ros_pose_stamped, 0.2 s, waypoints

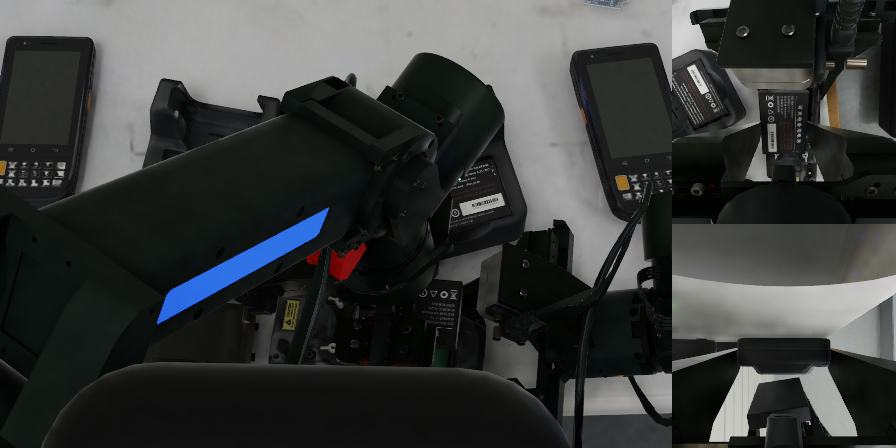R 375 -67 16, 12 89 -45, -99 13 -1, 68. L 381 -34 67, 14 -15 -98, -98 13 -16, 45. Camera -9 4 849, 50 1 -87, 2 -100 0
right_pose: {position: {x: 0.3753, y: -0.0669, z: 0.0156}, orientation: {x: -0.564, y: 0.637, z: 0.345, w: 0.397}}
right_gripper: {position: 0.0678}
left_pose: {position: {x: 0.3813, y: -0.0338, z: 0.0667}, orientation: {x: -0.653, y: 0.750, z: -0.103, w: 0.005}}
left_gripper: {position: 0.0455}

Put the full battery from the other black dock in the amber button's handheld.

right_pose: {position: {x: 0.3753, y: -0.0671, z: 0.0157}, orientation: {x: -0.563, y: 0.637, z: 0.345, w: 0.397}}
right_gripper: {position: 0.0274}
left_pose: {position: {x: 0.3800, y: -0.0325, z: 0.0636}, orientation: {x: -0.664, y: 0.741, z: -0.101, w: 0.010}}
left_gripper: {position: 0.0000}
